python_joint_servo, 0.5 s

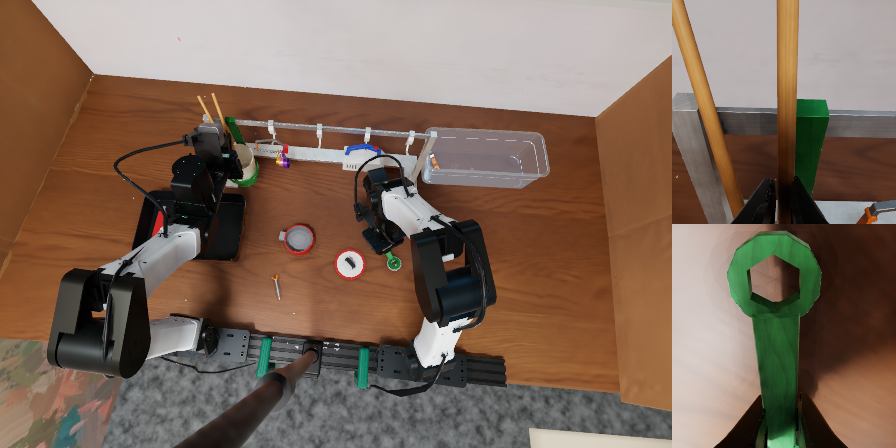R joints 23 111 67 -56 2 -17, 272 -156 27, -15 -11 -98, 61 -79 -1, 13. L joints -3 83 34 37 -3 -4, 434 238 218, 98 1 -18, 1 -100 4, 6. Camera 17 -44 871, 34 2 -94, 10 -100 1
right.servo_j([0.395, 1.934, 1.165, -0.976, 0.040, -0.290])
right.gripper.move(0.013)
left.servo_j([-0.059, 1.456, 0.601, 0.645, -0.050, -0.064])
left.gripper.move(0.006)

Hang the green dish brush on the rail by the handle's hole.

right.gripper.move(0.000)
left.servo_j([-0.051, 1.470, 0.579, 0.646, -0.040, -0.073])
left.gripper.move(0.000)
